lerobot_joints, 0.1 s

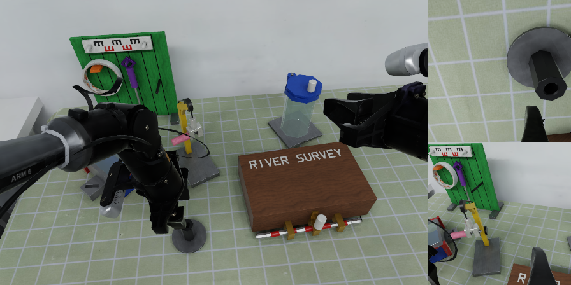R joints 30 62 -45 -3 8 13, 319 -126 311, 80 48 -36, 44 -88 -20, 37. L joints -26 100 -66 -11 55 -109, 293 117 98, 1 -19 -98, 100 -6 2, 48. Camera 18 34 588, 66 3 -75, -1 -100 -5
{"right_j1.pos": 29.7, "right_j2.pos": 62.2, "right_j3.pos": -45.3, "right_j4.pos": -2.6, "right_j5.pos": 7.8, "right_j6.pos": 12.7, "right_grip.pos": 38, "left_j1.pos": -26.0, "left_j2.pos": 100.4, "left_j3.pos": -66.1, "left_j4.pos": -11.2, "left_j5.pos": 54.9, "left_j6.pos": -109.0, "left_grip.pos": 48}

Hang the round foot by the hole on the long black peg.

{"right_j1.pos": 29.7, "right_j2.pos": 62.2, "right_j3.pos": -45.3, "right_j4.pos": -2.6, "right_j5.pos": 7.8, "right_j6.pos": 12.7, "right_grip.pos": 38, "left_j1.pos": -25.8, "left_j2.pos": 100.3, "left_j3.pos": -65.9, "left_j4.pos": -10.9, "left_j5.pos": 55.9, "left_j6.pos": -109.5, "left_grip.pos": 49}
